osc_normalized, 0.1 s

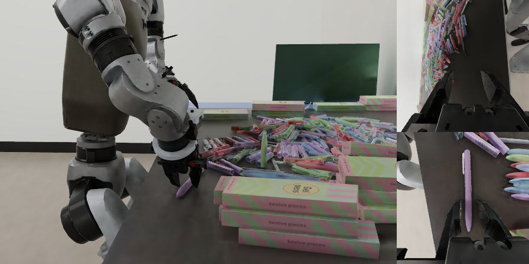R 166 -266 13, 12 56 -82, 98 -21 0, 26. L 132 165 54, 58 -55 -60, -71 1 -70, 49. Camera 231 -988 258, -6 97 -22, 100 6 -1

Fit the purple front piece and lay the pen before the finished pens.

[-0.003, -0.004, 0.041, 0.000, 0.000, 0.000, -0.06, 0.000, 0.000, 0.000, 0.000, 0.000, 0.000, -0.22]
